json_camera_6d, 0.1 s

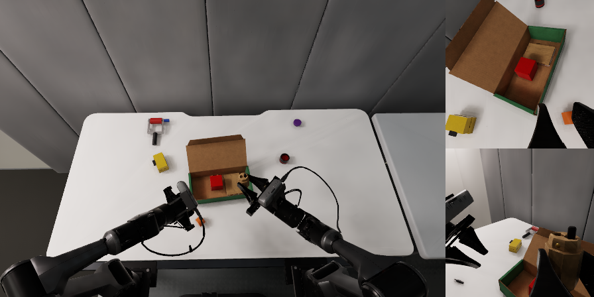R 67 100 812, -76 -53 37, 65 -63 43, 32. L -100 171 867, 45 -12 89, 54 83 -15, 28. Camera 1025, 1 -49 -87
{"right": {"position": [0.067, 0.100, 0.812], "rotation": [-0.008, -0.564, -0.826, 0.646, -0.633, 0.426], "gripper": 0.032}, "left": {"position": [-0.100, 0.171, 0.867], "rotation": [0.717, -0.545, -0.435, 0.536, 0.830, -0.155], "gripper": 0.028}}

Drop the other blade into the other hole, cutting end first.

{"right": {"position": [0.067, 0.100, 0.812], "rotation": [-0.008, -0.564, -0.826, 0.646, -0.633, 0.426], "gripper": 0.019}, "left": {"position": [-0.139, 0.203, 0.899], "rotation": [0.865, -0.482, -0.143, 0.467, 0.875, -0.128], "gripper": 0.028}}
